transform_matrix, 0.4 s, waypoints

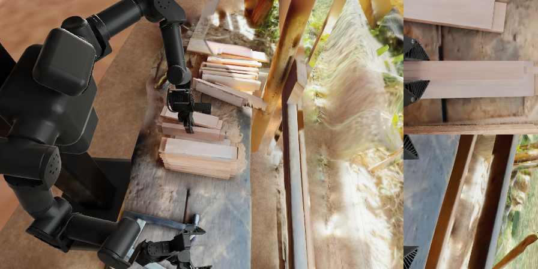R 485 -332 159, 80 20 -57, 27 -96 3, 108. L 354 213 95, 16 -1 -99, -6 -100 0, 24. Camera 461 -466 1156, -4 53 -85, 100 8 0
right matrix: 0.540 0.268 0.798 0.485 0.175 -0.963 0.205 -0.332 0.823 0.029 -0.567 0.159; gripper: 0.108
left matrix: 0.985 -0.064 0.160 0.354 -0.062 -0.998 -0.013 0.213 0.161 0.003 -0.987 0.095; gripper: 0.024

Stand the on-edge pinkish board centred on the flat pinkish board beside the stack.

left matrix: 0.984 -0.064 0.169 0.398 -0.063 -0.998 -0.012 0.198 0.169 0.002 -0.986 0.094; gripper: 0.000
